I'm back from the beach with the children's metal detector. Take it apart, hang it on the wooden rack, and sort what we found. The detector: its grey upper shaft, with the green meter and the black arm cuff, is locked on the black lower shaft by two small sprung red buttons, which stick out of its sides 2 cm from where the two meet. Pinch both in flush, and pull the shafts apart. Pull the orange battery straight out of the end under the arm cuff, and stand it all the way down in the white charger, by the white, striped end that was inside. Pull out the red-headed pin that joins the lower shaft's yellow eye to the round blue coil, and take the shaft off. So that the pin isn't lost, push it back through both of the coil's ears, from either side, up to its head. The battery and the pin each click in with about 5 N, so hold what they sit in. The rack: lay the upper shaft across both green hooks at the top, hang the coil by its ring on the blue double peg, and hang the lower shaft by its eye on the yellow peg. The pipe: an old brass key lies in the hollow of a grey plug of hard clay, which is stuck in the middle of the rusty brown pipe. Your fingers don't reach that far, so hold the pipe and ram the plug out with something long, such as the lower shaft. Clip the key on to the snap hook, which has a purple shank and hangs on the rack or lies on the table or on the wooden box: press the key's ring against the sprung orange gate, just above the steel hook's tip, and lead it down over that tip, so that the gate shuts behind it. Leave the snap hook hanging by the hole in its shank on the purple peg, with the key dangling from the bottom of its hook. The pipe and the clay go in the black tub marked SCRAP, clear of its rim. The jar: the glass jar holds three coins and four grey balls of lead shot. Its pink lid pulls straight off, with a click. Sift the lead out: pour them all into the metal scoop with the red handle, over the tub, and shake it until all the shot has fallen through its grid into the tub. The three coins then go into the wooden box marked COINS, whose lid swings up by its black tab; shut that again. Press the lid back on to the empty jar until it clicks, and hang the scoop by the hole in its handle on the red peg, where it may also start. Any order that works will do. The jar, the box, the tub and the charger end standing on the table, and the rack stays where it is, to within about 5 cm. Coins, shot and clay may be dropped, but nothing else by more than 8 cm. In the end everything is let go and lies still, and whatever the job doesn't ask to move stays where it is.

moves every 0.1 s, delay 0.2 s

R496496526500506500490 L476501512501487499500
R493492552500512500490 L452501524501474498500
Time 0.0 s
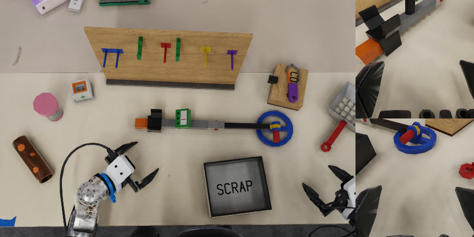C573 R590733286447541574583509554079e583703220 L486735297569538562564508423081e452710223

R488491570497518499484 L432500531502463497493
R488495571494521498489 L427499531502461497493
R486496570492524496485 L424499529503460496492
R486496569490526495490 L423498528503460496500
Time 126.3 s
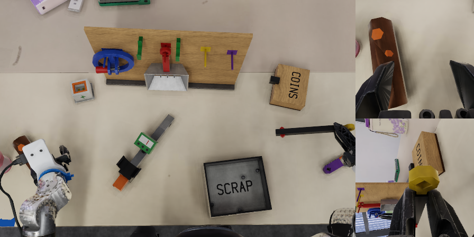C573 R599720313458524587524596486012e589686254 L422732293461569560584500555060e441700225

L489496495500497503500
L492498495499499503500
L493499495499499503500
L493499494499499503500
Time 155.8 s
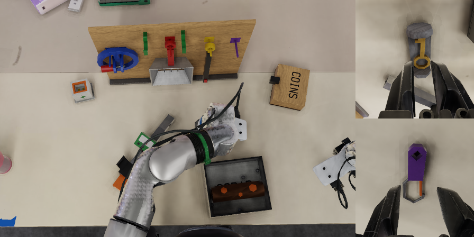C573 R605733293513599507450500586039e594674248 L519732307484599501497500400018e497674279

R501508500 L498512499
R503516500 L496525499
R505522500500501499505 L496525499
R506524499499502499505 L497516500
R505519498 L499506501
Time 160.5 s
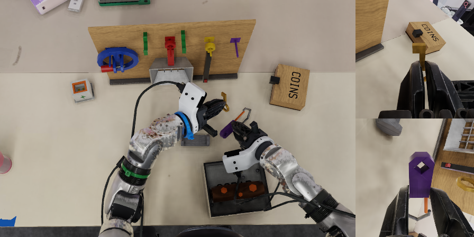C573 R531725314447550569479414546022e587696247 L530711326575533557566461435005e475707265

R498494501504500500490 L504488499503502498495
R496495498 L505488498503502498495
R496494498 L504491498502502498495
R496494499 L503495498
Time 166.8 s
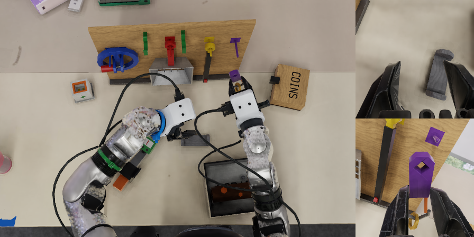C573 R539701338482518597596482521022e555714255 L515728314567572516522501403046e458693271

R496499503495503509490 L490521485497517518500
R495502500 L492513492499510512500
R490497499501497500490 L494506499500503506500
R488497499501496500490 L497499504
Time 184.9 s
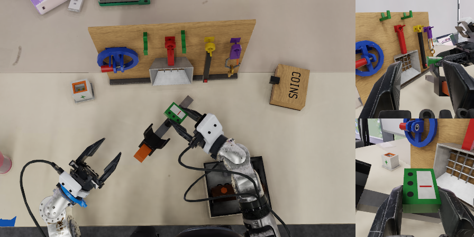C573 R506712319422507562562509578034e553718247 L473699294567478571574518436043e460713218

R509484504501498512490 L542505485515502509500
R502490501503500504490 L529503490510503506500
R501491501503500502490 L516502495505502503500
R500491501503500501490 L507502498
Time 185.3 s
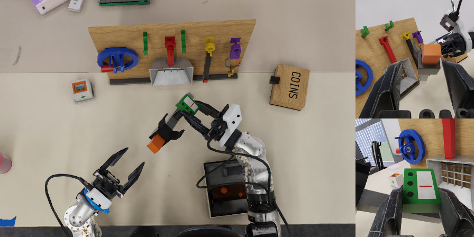C573 R510708320420495559557524579034e553717248 L486701289570473566571537440043e468715216

R500492501503500501490 L505502499
R500492501503500501490 L505502500
R500494501 L504502500
R500496500 L503502500
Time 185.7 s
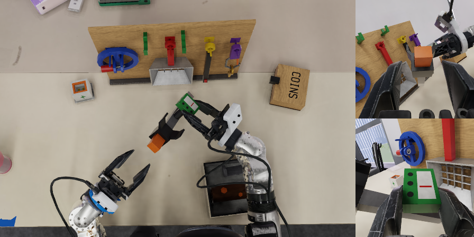C573 R510707320420494559556524579034e553717248 L486700289570473566571538440043e469715216

L502501500
hold
hold
hold
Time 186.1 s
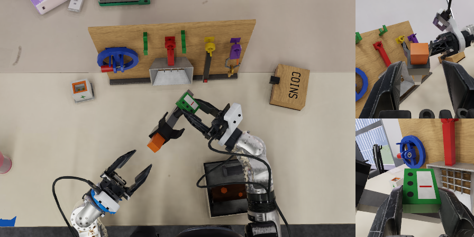C573 R510705321420493559556523579034e553717248 L487701289571473566570537440043e469716216

hold
L504499507500500499506
L509498514500499499506
L515496519
L518495519
L515495514
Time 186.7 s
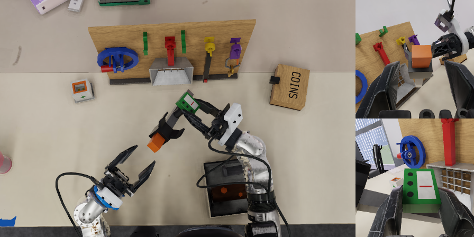C573 R510705321420493559556523579034e553717248 L490700294569472566572536440048e470717219

L511496509
L506498505
L503497502
L502498501501501500460
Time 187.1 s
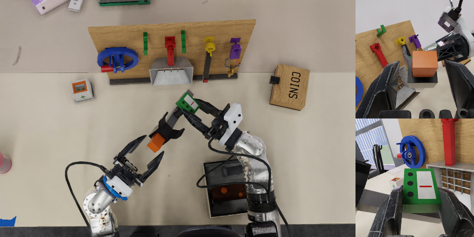C573 R510705321420493559556523579034e553717248 L493699297569473567571536440048e471718222

L501497500501501499460
L501498500501501500464
L501499500500501500476
L501499500500500500476
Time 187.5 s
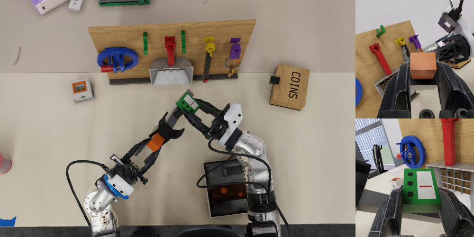C573 R510705321420493559556523579034e553717248 L493699297570473567571536440024e471718222

L501499500500500500476
hold
hold
hold
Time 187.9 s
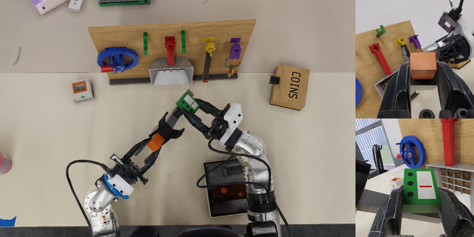C573 R510705321420493559556523579034e553717248 L494699297570473567571536440024e471718222

hold
R503503502499501499490 L499496499502500500490
R505506504499502498490 L499493497
R507508505498503498490 L499491496503500499490
R509511506497505497490 L498489494504501499490
R510513507496506496490 L498487494505501498490
R511514508496506496490 L497485492506501498490
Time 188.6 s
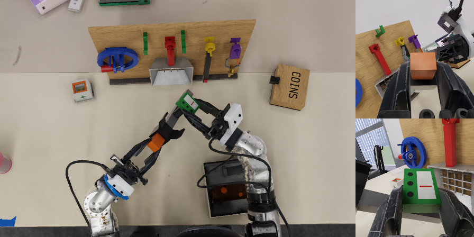C573 R510705320419492558555523580034e553717248 L494699297570474567571536440024e471717221

R505510503497502497490 L497489492503500499490
R500506500498500498490 L496491492
R497502498499498499490 L495491490500500499490
R495499497501497500490 L494494490498500500490
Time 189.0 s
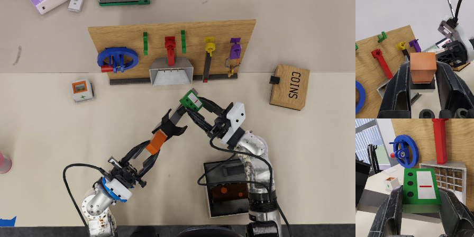C573 R512707322422495562560524577034e553717248 L493695294570471565571538441024e470717219

R494495496502497501490 L493495488497500500490
R494493496502497502490 L493494488497500500490
R495495498 L493492488
R497497499 L493491489
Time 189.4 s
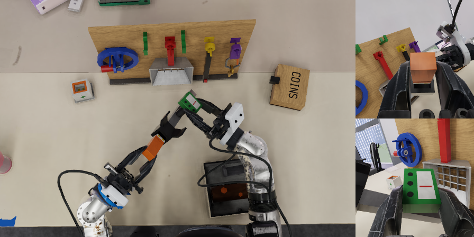C573 R511706321420494560557523579034e553717248 L491694290570473566571537440024e469716216

R498499500 L495494493
L497497496
L498499499
hold
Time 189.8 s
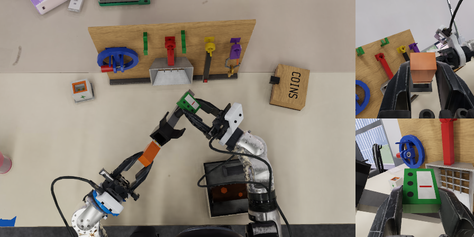C573 R511706321420493559556523579034e553717249 L490691288570473566571537440024e468714213

hold
hold
hold
hold
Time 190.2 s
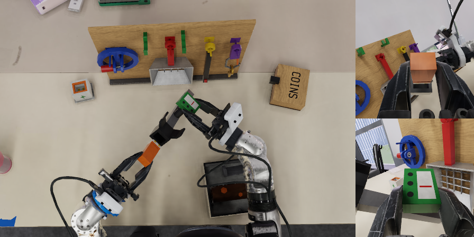C573 R511706321419493559556523580034e553717249 L490691288570473566571537440024e468714213

hold
hold
L482500510499498500490
L464500520497497500490
L454508537490489498490
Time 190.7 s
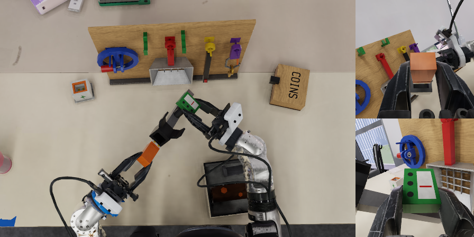C573 R510706321419493559556523580034e553717249 L488691288570474566571537440024e466714215

L453517548483482495490
R501479496503505498490 L455523556478477493490
R501458493506509496490 L456527559475476494490
R501441489509511495490 L457529559474474495490
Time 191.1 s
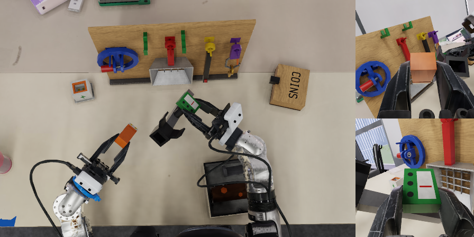C573 R511705321421493560558523578034e553717249 L474694302558481579581524447024e460714223

R501441488508512494490 L456530559474472496490
R501441488508513494490 L456531557472471496490
R502443488507513494490 L455532555471469497490
R502446494508517494490 L455531548469468498490
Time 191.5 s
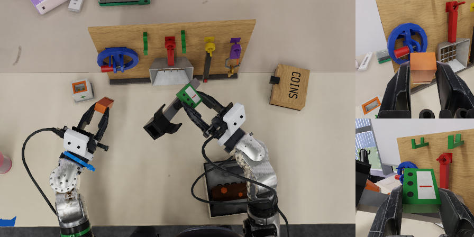C573 R510682318429489570569510572034e550714254 L460702323530504595595506470024e457713237

R503450500508522494490 L455531542467467499490
R501459513509530495490 L458527531466467500490
R499466522510536496490 L461525523465467501490
R496476531509538495490 L473518510476478502490
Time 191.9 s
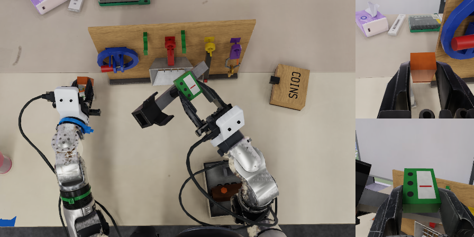C573 R509660316445481581583497556034e543707266 L446709340496537593600497506024e457707256

R493479534508538493490 L485513501487489503490
R492488536500533488490 L492504498496497503490
R492496536493529485490 L497495502
R495507533484522484490 L498494503
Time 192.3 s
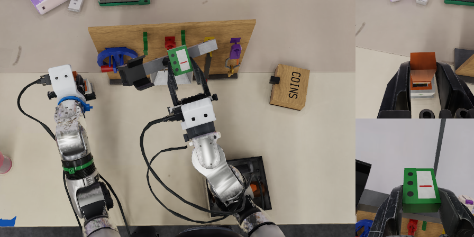C573 R503651327481476595597485516034e531695272 L440716341480556580597501524024e459700266

R498516531478518484490 L498491503
R502520528475514485490 L499493503
R502521526474511485490 L499495502
R502522524473510486490 L499497501
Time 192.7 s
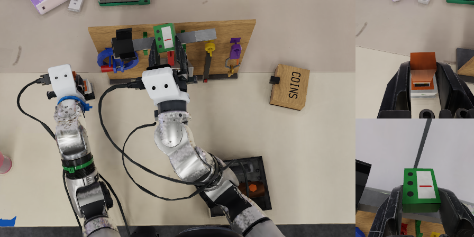C573 R499652335494500600595469506034e523681274 L440715342479555581597502524024e459700266

R501523523473509486490
R502520516481506491490
R506515510489504496490
R508506505497503499490
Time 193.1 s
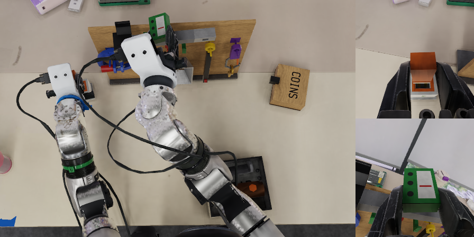C573 R496657341501524597590458510034e520670274 L440714342478555581597503524024e459700267

R507498503500503499490
R506495502502503499490
R507496502502503499490
R506496501502502499490
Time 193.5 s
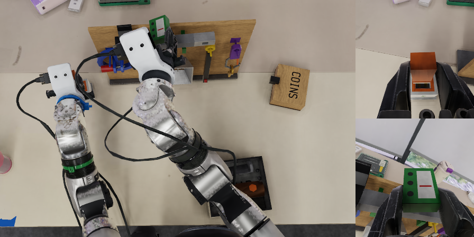C573 R497659342502528596590458511034e520667274 L440714342478555581597503524024e459700267

R505496501
R503499501
hold
hold
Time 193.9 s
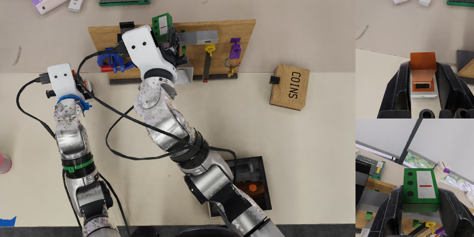C573 R499658342504527596590458509034e520667274 L440714342478555581597503524024e459700267

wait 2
R500503504500501500490 L501503500
R499504509499502501490 L501507499
R499507509 L502511499
R499508506 L503515498500501499490
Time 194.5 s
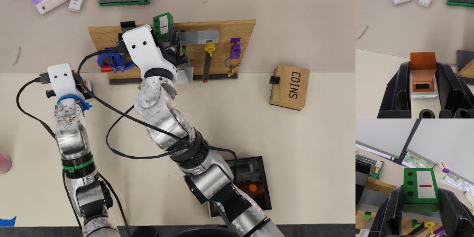C573 R499659343505527596590457507034e520667274 L439714342478554581597503524024e459700266

R499505502 L503511499
L502507499
R499497499 L503504499
R499497499 L503505499
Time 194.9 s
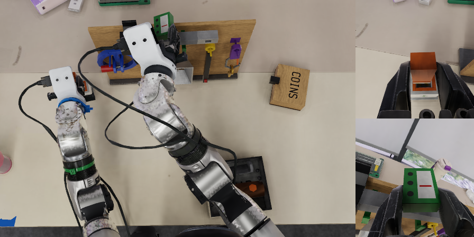C573 R498662345506528596590458507034e520667274 L439717342478553582597503524024e460701265

R499498499 L502505499
L502503499
L501502499
hold
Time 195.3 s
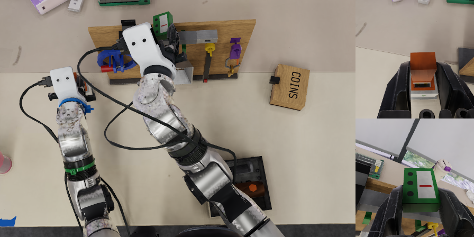C573 R498661345505528596591458507034e520667274 L440717342479554581597502524024e460702265

hold
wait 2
R500503500 L501500500
R500506501 L502500500
R500508501
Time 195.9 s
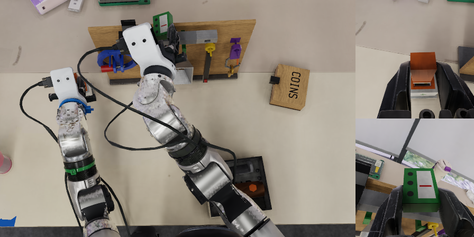C573 R498662345505528596591459507034e520668274 L440718342479554581597502524024e460702265

R500507500
R499506500 L500504500
R499506500 L500508500
R498503500 L500511501
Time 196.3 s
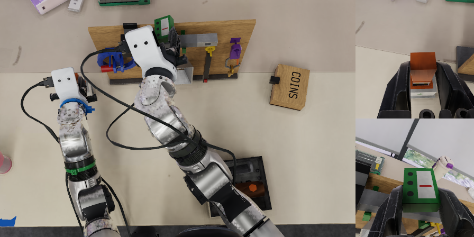C573 R499665345506529596591459507034e520670274 L441718341479555581597502523024e460702265

R498502500 L500512501
R499502500 L500512501
R499502500 L500512501
R499502500 L500508501
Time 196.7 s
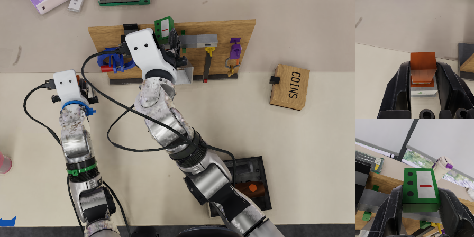C573 R499666345506527596591459506034e520671274 L441722342479554581597502524024e461703264

R499502500 L499504501
R499502500
hold
hold
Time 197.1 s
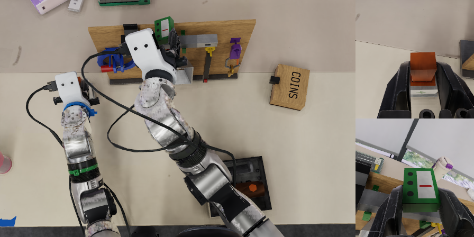C573 R499666345506527596591458506034e520672274 L441724342479554581597501524024e461704263

hold
R499501500500500500525 L499500500500500501523
R499501500500500500525 L499499500500500501523
R500501500500500499521 L500500500500500500519
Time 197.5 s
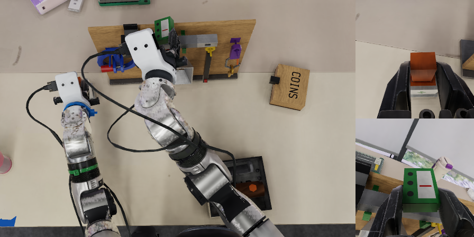C573 R498666345505527596591459507036e520672274 L441724342479554581597502524026e461704263

hold
hold
hold
hold
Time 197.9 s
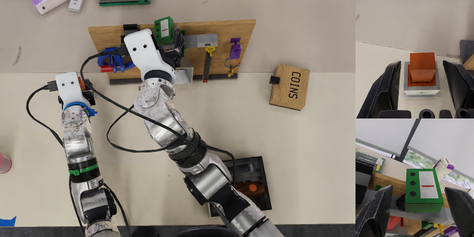C573 R498666345505527596591459507057e520672274 L441724342479554581597502523045e461704263

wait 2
R500498487506501500500 L502487489
R498498474511501500500 L505475479
R498493464516500500500 L505464466504503500508
R496486461519499499500 L504461458508506499508
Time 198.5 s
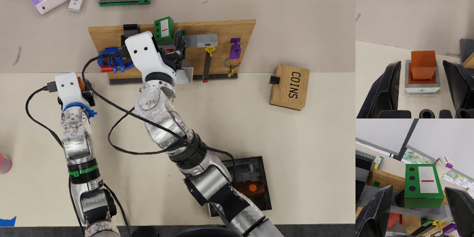C573 R498669340506522597590457504057e520679273 L441719337479554581597503524046e459705260

R517493470517491507500 L502461451512509500512
R538502479514482515500 L503460448514512501508
R551507484512475519500 L503472466510509501500
R544508480510471520500 L504483485506505500500
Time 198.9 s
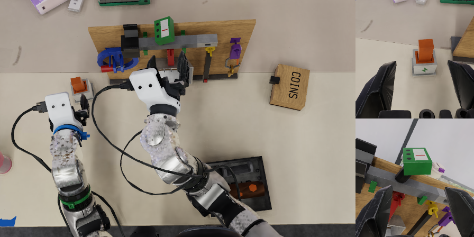C573 R508670334503508600593462501057e527693270 L441709322485546587599501516059e456708253

R542510479507475518500 L503495498
R549512480505482516500
R552518480501489511500
R554521480499494508500
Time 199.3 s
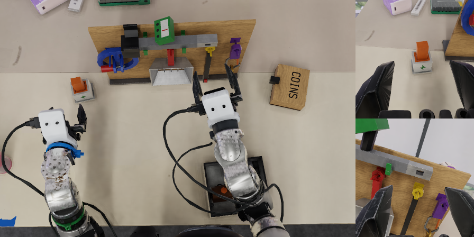C573 R528679327474501597595480526057e552710261 L442705319489541590599501512059e454709248

R554524480497497506500
R556527481496499505500
R557528481495500504500
R559529482495500503500
